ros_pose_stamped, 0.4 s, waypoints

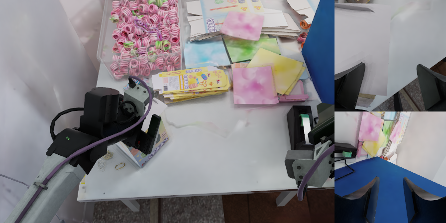R 281 -212 375, 70 47 -54, 45 29 84, 40. L 334 178 221, 64 -39 -66, -52 -85 0, 86. Camera -2 1 855, 52 16 -84, 9 -99 -13
right_pose: {position: {x: 0.2809, y: -0.2118, z: 0.3749}, orientation: {x: 0.417, y: 0.773, z: 0.423, w: 0.225}}
right_gripper: {position: 0.0397}
left_pose: {position: {x: 0.3336, y: 0.1777, z: 0.2210}, orientation: {x: 0.878, y: -0.248, z: 0.394, w: 0.113}}
left_gripper: {position: 0.0863}

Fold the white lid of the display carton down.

right_pose: {position: {x: 0.2808, y: -0.2118, z: 0.3748}, orientation: {x: 0.417, y: 0.772, z: 0.424, w: 0.225}}
right_gripper: {position: 0.0401}
left_pose: {position: {x: 0.3056, y: 0.1954, z: 0.2714}, orientation: {x: 0.883, y: -0.246, z: 0.384, w: 0.111}}
left_gripper: {position: 0.0867}
